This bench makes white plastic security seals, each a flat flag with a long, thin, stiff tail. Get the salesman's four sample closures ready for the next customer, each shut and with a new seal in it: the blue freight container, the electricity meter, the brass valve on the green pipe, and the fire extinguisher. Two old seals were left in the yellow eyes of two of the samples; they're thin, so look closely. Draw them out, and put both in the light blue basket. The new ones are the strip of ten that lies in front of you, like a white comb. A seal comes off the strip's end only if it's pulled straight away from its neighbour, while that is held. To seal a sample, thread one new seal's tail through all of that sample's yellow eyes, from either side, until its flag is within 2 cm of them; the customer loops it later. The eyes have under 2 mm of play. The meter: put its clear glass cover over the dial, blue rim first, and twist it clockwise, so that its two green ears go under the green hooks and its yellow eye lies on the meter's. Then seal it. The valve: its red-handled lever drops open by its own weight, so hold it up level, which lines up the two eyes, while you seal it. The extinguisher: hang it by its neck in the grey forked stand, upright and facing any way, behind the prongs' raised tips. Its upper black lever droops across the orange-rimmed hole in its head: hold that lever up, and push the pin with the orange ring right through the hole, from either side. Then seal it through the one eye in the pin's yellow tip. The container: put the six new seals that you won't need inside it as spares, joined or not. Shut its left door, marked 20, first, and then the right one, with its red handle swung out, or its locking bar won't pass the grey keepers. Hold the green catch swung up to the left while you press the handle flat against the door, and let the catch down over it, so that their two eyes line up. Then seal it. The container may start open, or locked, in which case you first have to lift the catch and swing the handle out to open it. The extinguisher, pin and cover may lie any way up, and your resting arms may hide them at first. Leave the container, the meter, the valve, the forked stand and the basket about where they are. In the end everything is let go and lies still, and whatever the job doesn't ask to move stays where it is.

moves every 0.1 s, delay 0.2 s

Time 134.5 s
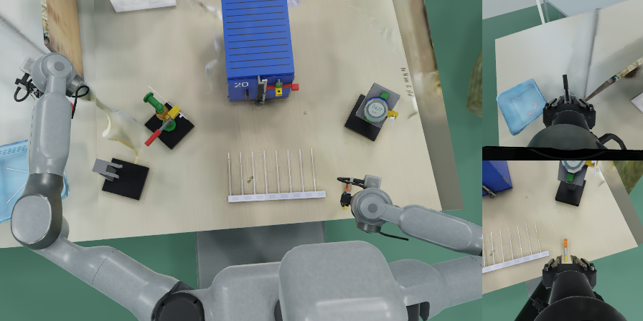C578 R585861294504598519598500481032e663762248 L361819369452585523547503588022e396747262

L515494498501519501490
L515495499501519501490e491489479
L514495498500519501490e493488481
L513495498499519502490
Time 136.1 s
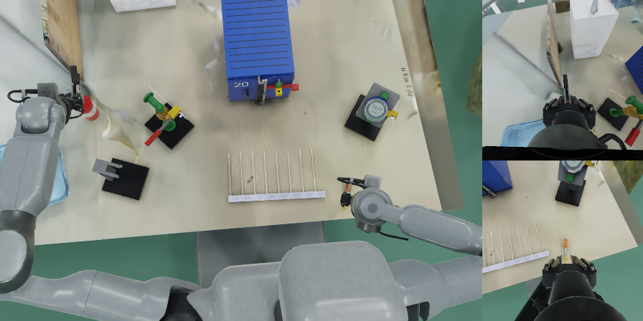C578 R585861294504598519598500481032e663762248 L384819364494584553600509497022e391724243

L527500483499518499490e503483493
L528499480500518499490e504479492
L516498487499511500490
L516497486499510499490
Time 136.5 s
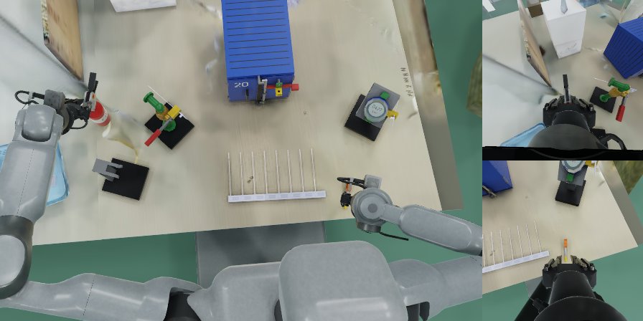C578 R585861294504598519598500481032e663762248 L394820357508585552595508471022e391721240

L522496482500514499490
L521497483500511498490e502488491
L521498481500510498490e504486493
L522496477500513499490
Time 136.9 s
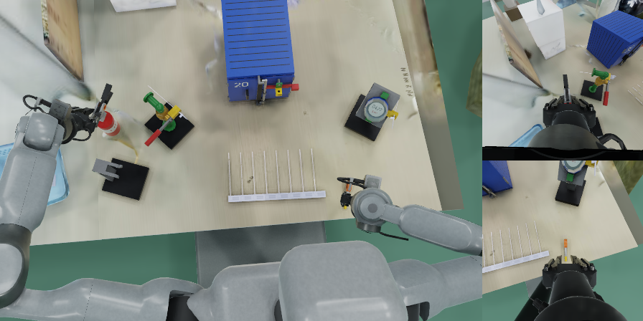C578 R585861294504598519598500481032e663762248 L401821350518586548590506456022e391718236

L523497477499513499490
L523497477499511498490
L525496476500512498490
L526497474499513497490
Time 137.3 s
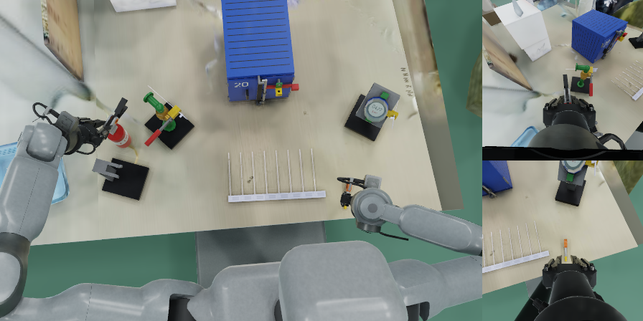C578 R585861294504598519598500481032e663762248 L411820339528586542579504439022e392715231

L526497473499513497490
L524496473500513498490
L521497477500512498490
L521497476499514498490
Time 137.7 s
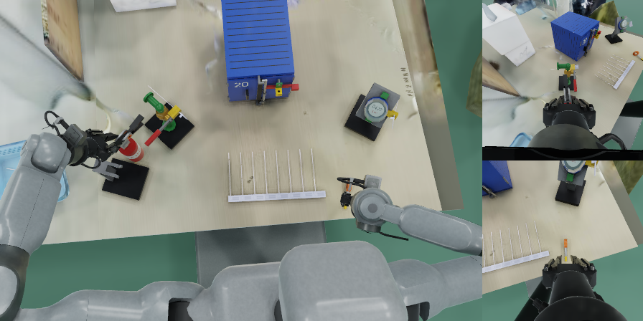C578 R585861294504598519598500481032e663762248 L419820329537586536568501427022e391714226

L521497473499516498490
L515497482500511499490
L512497484500511499490
L512497480500515499490
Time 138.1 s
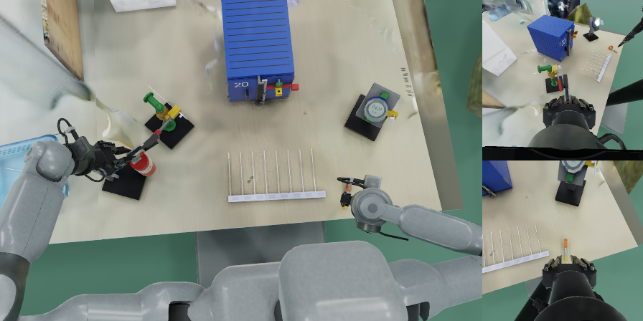C578 R585861294504598519598500481032e663762248 L427820319545585527553498415022e392712223

L509498486500511499490
L505498489500511500490
L505497487501516500490
L502498492500511500490e498504501
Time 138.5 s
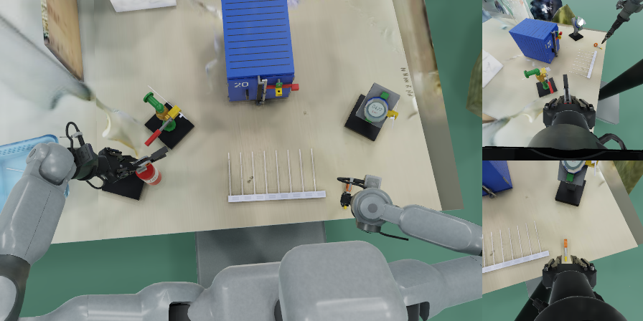C578 R585861294504598519598500481032e663762248 L431820312550585518537498407022e392712223

L497498497501510500490e497507504
L494498497502515499490
L491499498502517500490
L490499501502514500490
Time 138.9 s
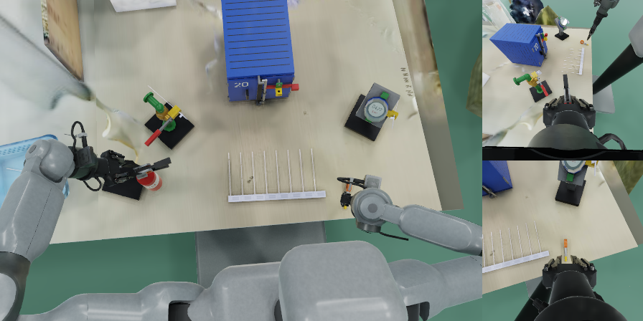C578 R585861294504598519598500481032e663762248 L431820308553584507517498401022e391713225

L491499501501511500490
L491499501501510500490
L492498501502511501490
L492498501502511501490
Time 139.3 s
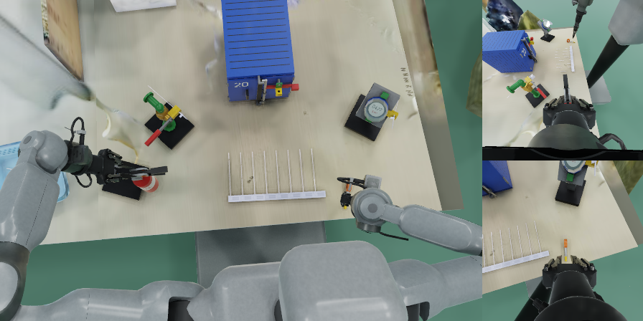C578 R585861294504598519598500481032e663762248 L428820307554584499498500400022e391715229

L494498501501508500490
L496499502
L499498503
L500498502
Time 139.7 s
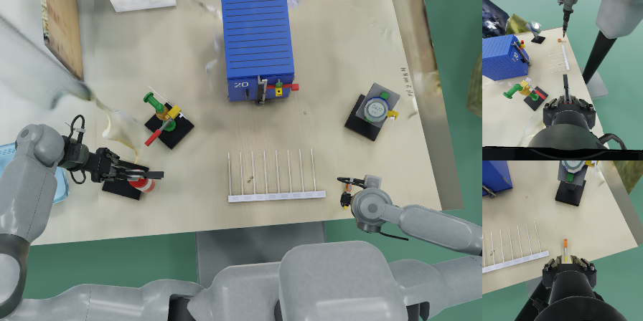C578 R585861294504598519598500481032e663762248 L425820307553584494487501401022e392715232

L500498502
L500498502
L500498502
L500498502
L500498502
L500498502
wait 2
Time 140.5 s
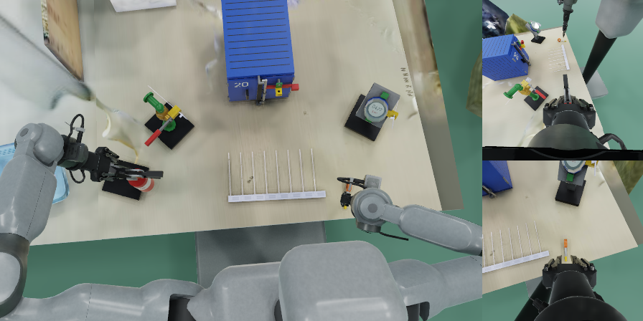C578 R585861294504598519598500481032e663762248 L425820307553585494487501401022e392715233

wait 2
R500510502 L490500503500499502490
R500519504 L479500506501498504490
R501522502 L474500508501499503490
R500517500499500499500 L477500507
R500511500 L483500506
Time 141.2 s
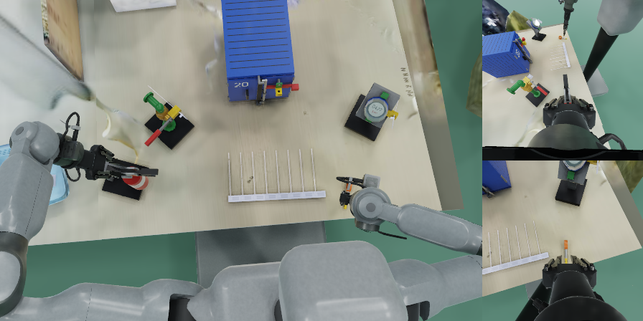C578 R586867296504598519598500481032e662765249 L419819309551586495487502401022e392714234

R499508500 L483501506e503496507
R500507500 L485501506e503496507
R500507500 L485502505
R500506500 L486502505
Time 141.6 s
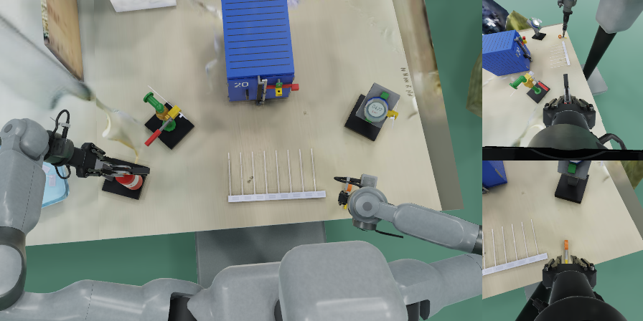C578 R585869296504598519598499481032e661767250 L415819310551586494487501401022e392714236

R500505500 L488503504
R500506500 L491506503
R501507501e499499504 L493509502
R501508500e499499504 L493512501
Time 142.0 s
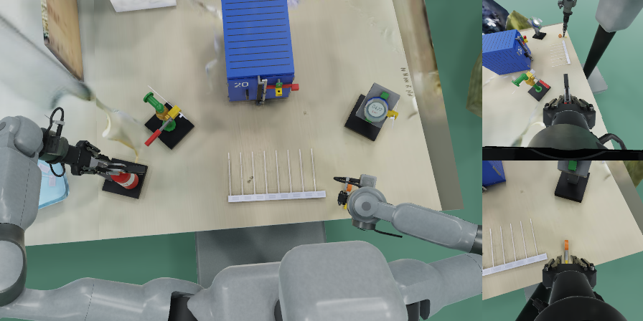C578 R585871296504598519598499481032e661767250 L412819311551586495486502401022e393714237

R501505502 L492512501500498502490
R500503501500500500468 L491511500500497502490
R500501501500500500468 L491508499500498503490
R500501500500500500479 L491507499499498503490
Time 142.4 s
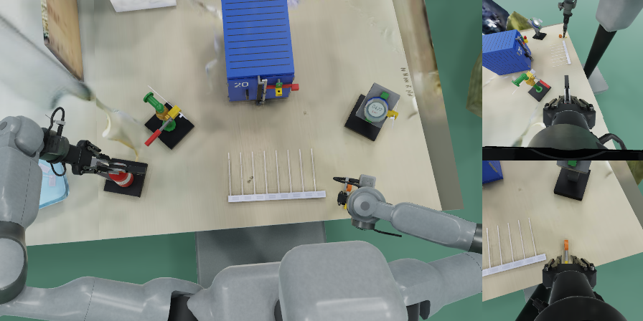C578 R586873296504598518598499481022e661767251 L413820312552585495486502401021e393714238

R500501500500500500493 L492507499499498502490
R500501500500500500493 L492507499
R500501500500500500493 L492507499
L492507498
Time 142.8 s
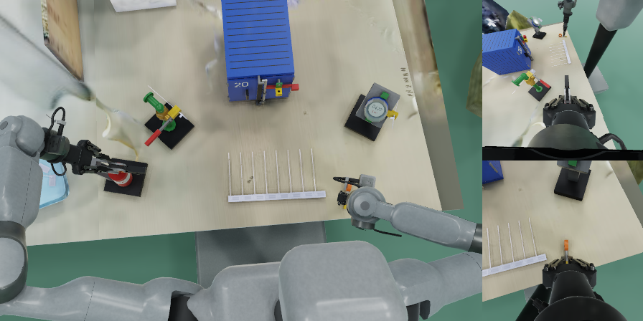C578 R586873296504598518598500481008e661767251 L413820312551586495486502401021e393714238

L492507498
L492507499
L492507499
L492507498
L492507498
L492507498
L492507498
L492507498
L492507498
L492507499
L492507498
L492507498
L498503499
L503500499
L507500497
L509500497
L510500498
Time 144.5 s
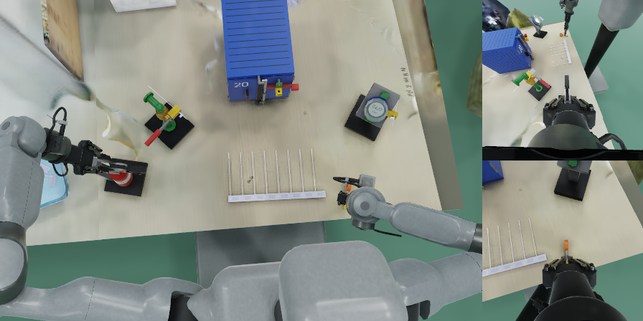C578 R585873296504598519598500481008e661767251 L414820312551586495488502401021e393714238

L509500498
L508499498
L507499498
L506499499
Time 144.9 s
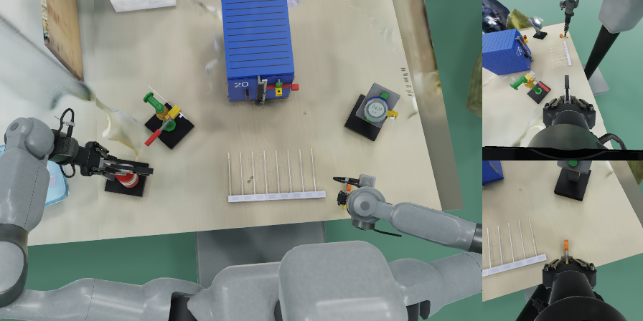C578 R585873296504598519598500481008e661767251 L419820311551586495488502401021e393713237

L506499499
L505497499
L505495499
L505493499
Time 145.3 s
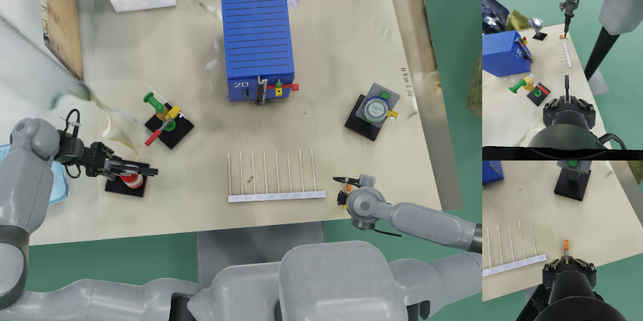C578 R585873296504598519598500481008e661767251 L422819311550586495488501401021e393712236

L505492499
L503495499e504492500
L501499499e503494501
hold
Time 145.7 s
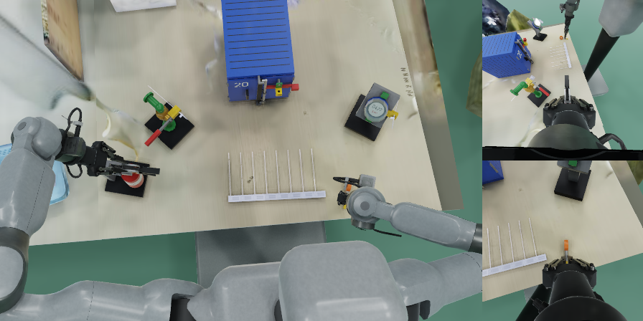C578 R585873296504598519598500481008e661767251 L423817311550586495488502401021e394710235

hold
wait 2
R498487501500499501492
R495473501
R483471507502496505492
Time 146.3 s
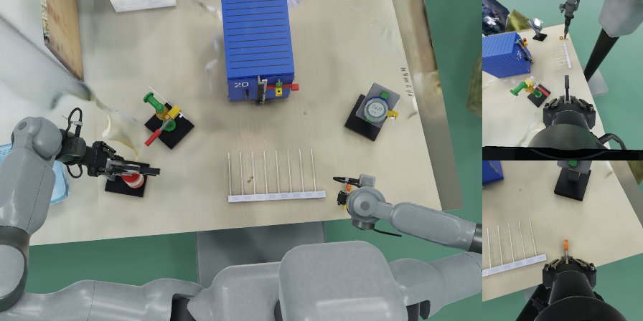C578 R585872296503598518598500481008e661767251 L423817310550586495488501401021e394709236

R470479511503494509492
R469485510502494509492
R467486510502493509492
R464487510503492510492
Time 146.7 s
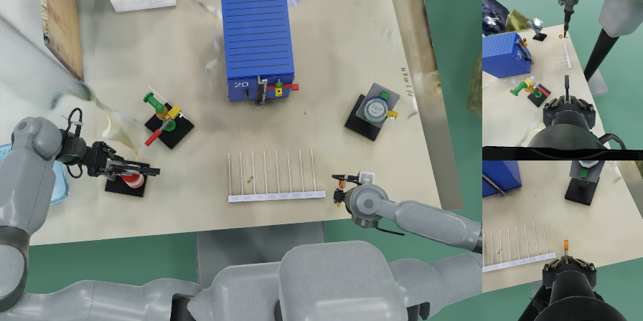C578 R576864298493598519599509488008e661765251 L423817310550586495488501401021e394709235

R463488510503493510492
R476491507502495506492
R475491508501495507492
R469489509502494509492
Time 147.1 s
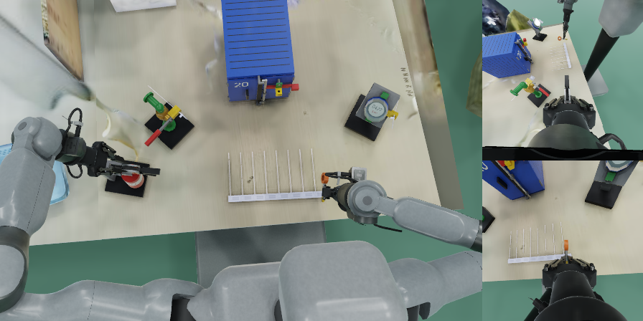C578 R563860301479596521598521498008e660767253 L423817310550586495488501401021e394709235

R465488511503493510492
R476491507502495506492e497501510
R476492508501495506492e496501511
R469490509502494509492
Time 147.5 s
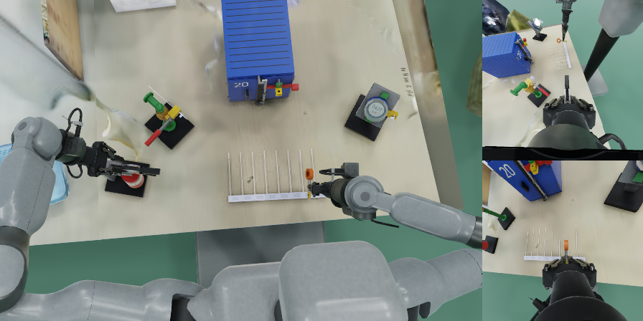C578 R552857304467592520594533506008e659769256 L423817310550586495488501401021e394709235

R465488510502493510492
R477492506501495506492
R476491508502495506492
R469489508502494509492
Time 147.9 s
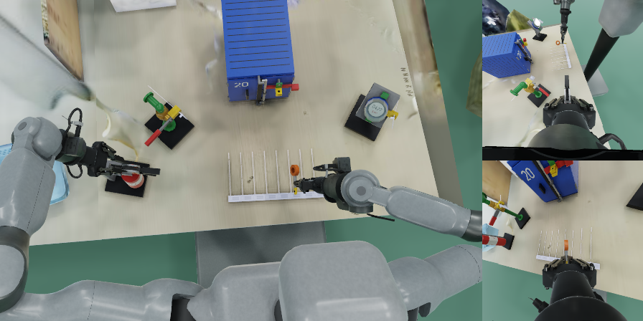C578 R539853307454587518589544515009e657772260 L423817310550586495488501401021e394709235

R464488510503493510492
R476492508502495506492
R475491507502495507492
R468489509502494509492e491504515
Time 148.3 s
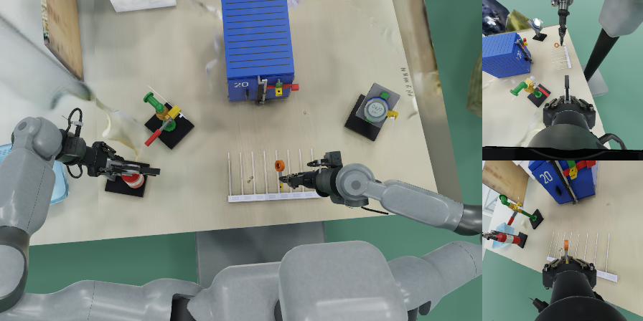C578 R529851309445582516583552523009e654774263 L423817310550586495488501401021e394709235

R465489510502493510492e489504519
R477492507502495506492
R477492507502495506492
R469490507502493508492
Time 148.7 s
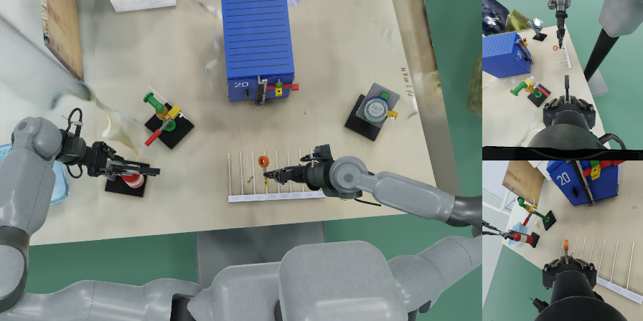C578 R517847312434574513574560530009e650777269 L423817310550586495488501401021e394709235

R466489509502493509492
R475491507501496507492e489501516
R479492506501497506492e491497516
R481494506501496505492
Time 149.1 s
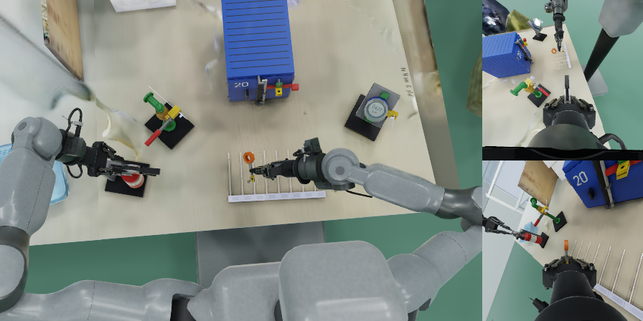C578 R505843315425565508563568537009e646780274 L423817310550586495488501401021e394709235

R482494506502496504492
R486495504501497503492
R488495502501497503492e495495510
R491496503501498503492e496492510
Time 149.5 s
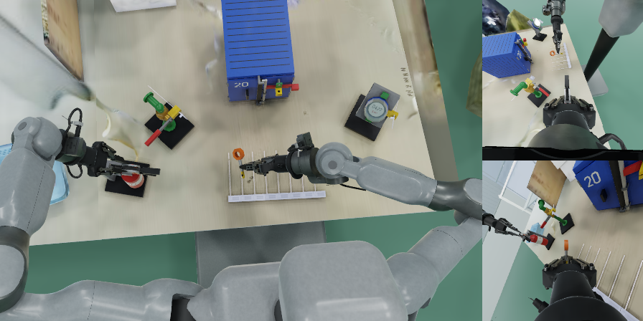C578 R499842316421561506558571541009e643780278 L423817310550586495488501401021e394709235

R493497503
R493497503501499502492
R492496502501498502492
R493497502500498502492
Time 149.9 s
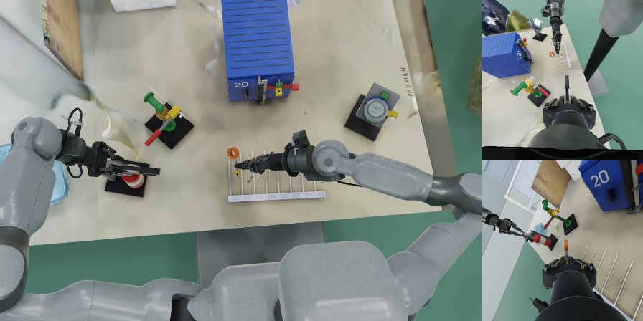C578 R495841317419558505554572543009e641779281 L423817310550586495488501401021e394709235

R495497501e497492508
R498498501e499491506
R500498501
R500498501
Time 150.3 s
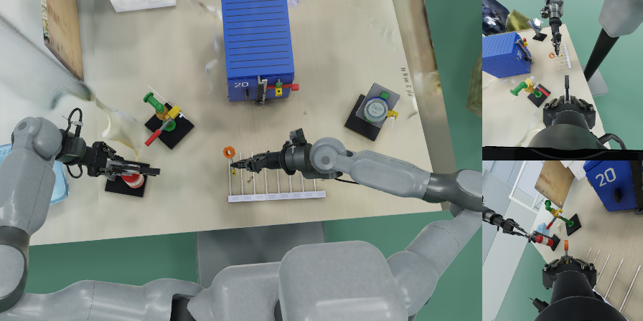C578 R494840317418557503552573544009e640778283 L423817310550586495488501401021e394709235

hold
hold
L493499502501500495490
L486499503502499489490
L480501505501498493490
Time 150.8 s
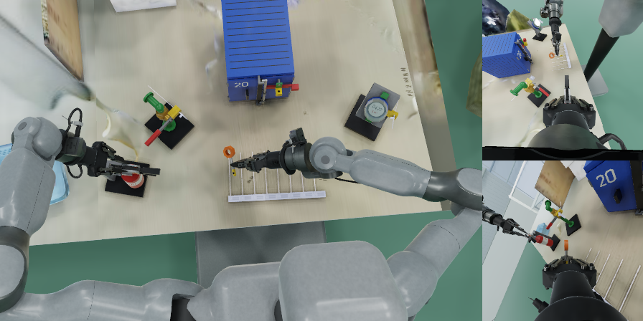C578 R494840318418557503552573544009e640777283 L423816310553585495487502401021e394711235

L479501505
L483498506
L485499505
L489500503
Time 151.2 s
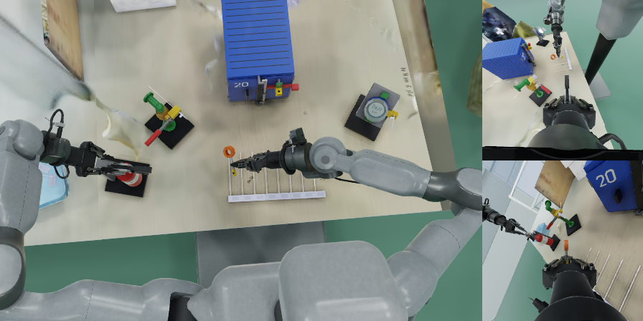C578 R494840318418557503552573544009e640777283 L415817312558581497489504401021e392715236

L491500503
L492501502
L493502502
L496504502
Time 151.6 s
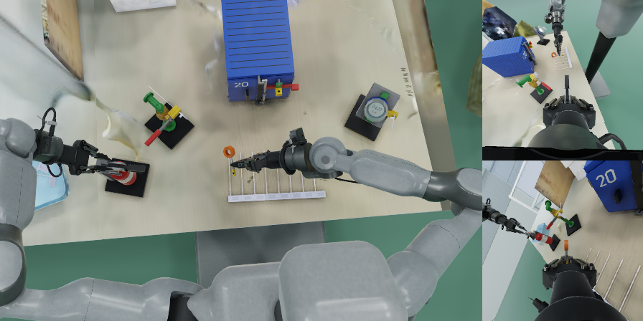C578 R494840318418557503552573544009e640777283 L412817312558582497489504401021e392716237

L498505501e498507501
L499505501e497507500
L500503501
hold
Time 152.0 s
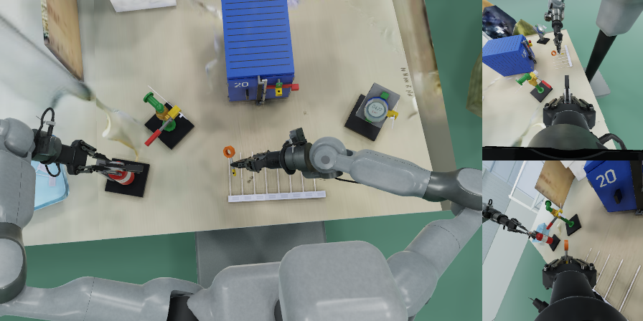C578 R494840318418557503552573544009e640777283 L411819312558582497489504401021e392717238

hold
hold
L499500501500500500518
L499500501500500500518
L500500500500500500516
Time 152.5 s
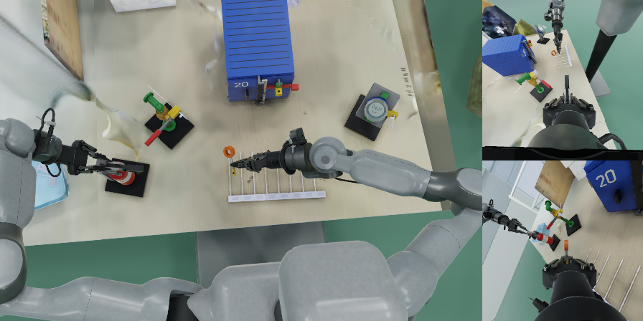C578 R494840318418557503552573544009e640777283 L411820313558582497489504401022e392718238

L500501498500500500505
hold
L500502498
L500502498
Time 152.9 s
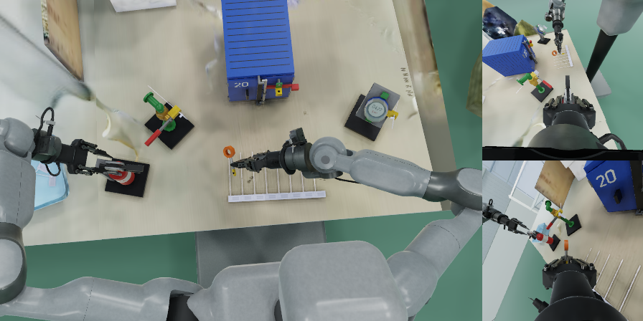C578 R494840318418557503552573544009e640777283 L411819313558582498489505401037e391718238

L496490499501502501500
L492479500504503502500
L501480504509506503500
L513487504512508504500
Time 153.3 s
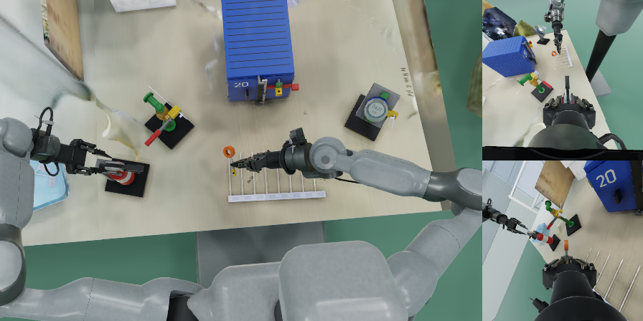C578 R494840318418557503552573544009e640777283 L409815314557582499487508401037e391717235

L523491503513510504500
L525492504514510504500
L528494503515511505500e492523470
L530495503515511505500e491531471
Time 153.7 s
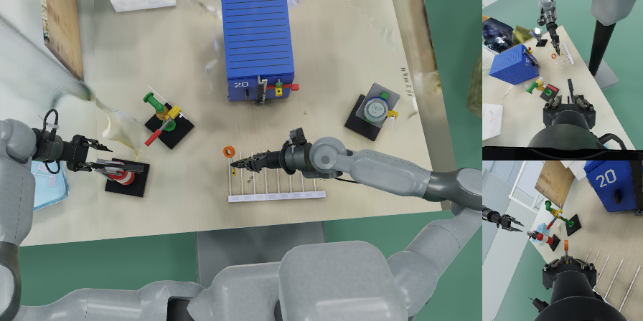C578 R494840318418557503552573544009e640777283 L415810317551586509474525407037e390719225

L534496505515512504505
L535498505514512504505
L538502504513513504505
L539505504513513504500e495534492
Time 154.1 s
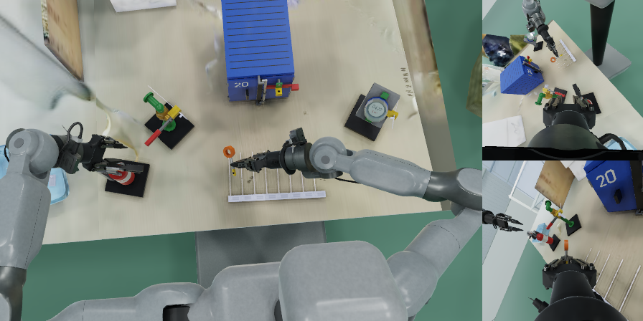C578 R494840318418557503552573544009e640777283 L426808320546586520458541419041e387729216

L526504500508508502500e497528494
L528505500507508501500
L530508504509510503500
L531508501507509502500
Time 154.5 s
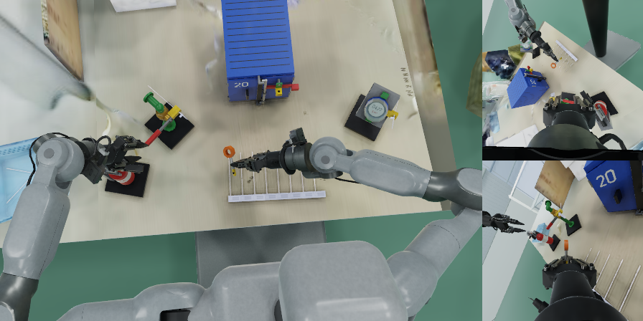C578 R494840318418557503552573544009e640777283 L437810322545585527445550432043e386738214

L530508499507509502500
L533510500509510504500
L530510497507509503500
L531511495506510503506
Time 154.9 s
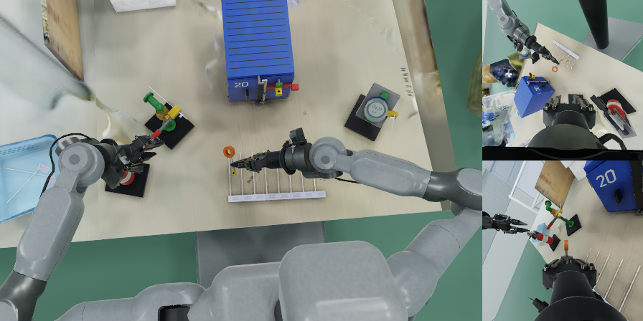C578 R494840318418557503552573544009e640777283 L449812324545583532436556448043e386740216

L533513497508510503506
L531512494507510503505e502485513
L531513493507510503500
L533514495509510503500
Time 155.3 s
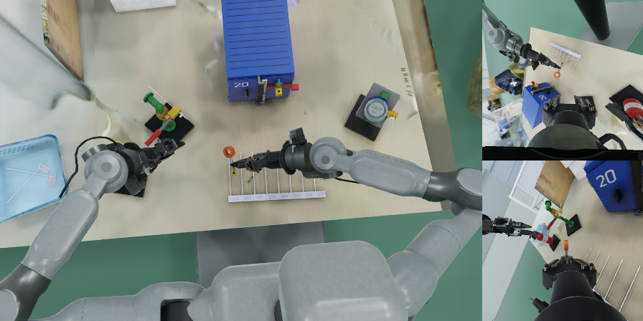C578 R494840318418557503552573544009e640777283 L461816324547581536428558463048e386734220

L530513493507509502500
L529514492506509502500
L527513495508509502500
L526514493507509502500
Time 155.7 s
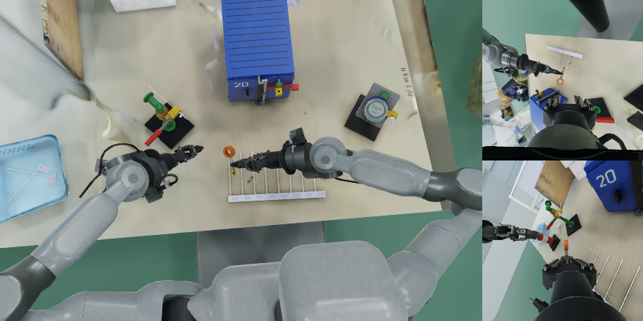C578 R494840318418557503552573544009e640777283 L473820324548577541422559480049e387729226

L516510494503506501500
L513508495502505501505
L512507497504504501505
L513508496504504501500
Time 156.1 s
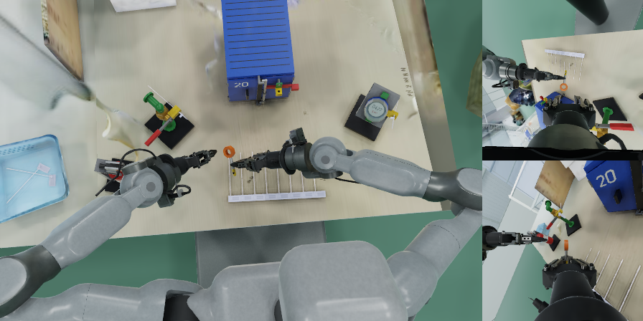C578 R494840318418557503552573544009e640777283 L480823323551575542420559492050e388726233

L511507495502504500500
L509506496502503500500
L507505497502503501500
L508505496501503501500
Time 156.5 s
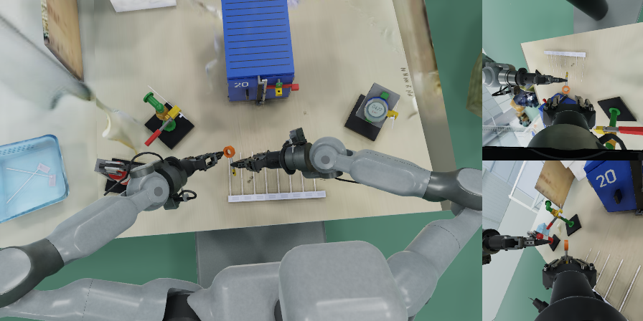C578 R494840318418557503552573544009e640777283 L484825323552573544419559499053e389726237

L508505497502503501500
L507505497502502501500
L505504497
L502502497
